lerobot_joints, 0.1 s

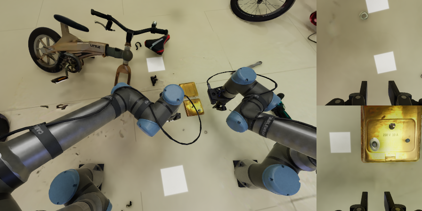R joints -50 -89 -128 -54 89 -58, 392 -291 90, -1 0 -100, 99 14 -1, 26. L joints -131 -100 -110 -62 90 -37, 295 16 124, 0 0 -100, -6 -100 0, 32. Camera 108 74 817, 37 -2 -93, -2 -100 1
{"right_j1.pos": -49.6, "right_j2.pos": -89.3, "right_j3.pos": -127.9, "right_j4.pos": -54.5, "right_j5.pos": 89.3, "right_j6.pos": -57.5, "right_grip.pos": 29, "left_j1.pos": -130.7, "left_j2.pos": -99.8, "left_j3.pos": -110.2, "left_j4.pos": -61.7, "left_j5.pos": 89.8, "left_j6.pos": -37.4, "left_grip.pos": 37}

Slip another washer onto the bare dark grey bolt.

{"right_j1.pos": -56.4, "right_j2.pos": -85.5, "right_j3.pos": -128.1, "right_j4.pos": -58.1, "right_j5.pos": 89.3, "right_j6.pos": -57.3, "right_grip.pos": 30, "left_j1.pos": -137.5, "left_j2.pos": -107.8, "left_j3.pos": -102.9, "left_j4.pos": -61.0, "left_j5.pos": 89.7, "left_j6.pos": -41.7, "left_grip.pos": 36}
